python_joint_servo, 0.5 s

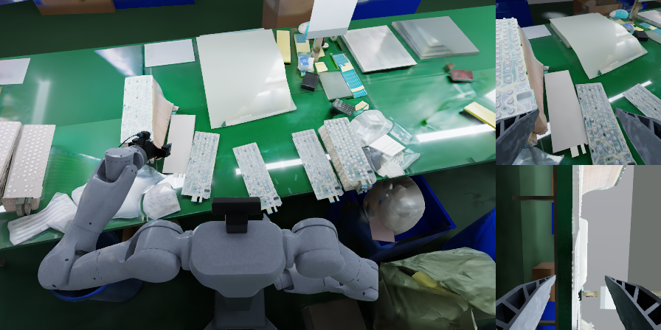R joints -102 -47 19 -88 -38 36 -64, 250 -109 9, 96 28 0, 0 0 100, 52. L joints 109 -23 -114 -125 -83 51 12, 450 293 283, 76 -23 -60, -27 -96 3, 83. Camera -198 -6 1216, 51 -3 -86, -2 -100 2
right.servo_j([-1.787, -0.828, 0.336, -1.530, -0.666, 0.627, -1.115])
right.gripper.move(0.052)
left.servo_j([1.910, -0.403, -1.987, -2.176, -1.440, 0.884, 0.216])
left.gripper.move(0.083)

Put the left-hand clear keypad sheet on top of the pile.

right.servo_j([-1.763, -0.855, 0.341, -1.501, -0.666, 0.618, -1.100])
right.gripper.move(0.049)
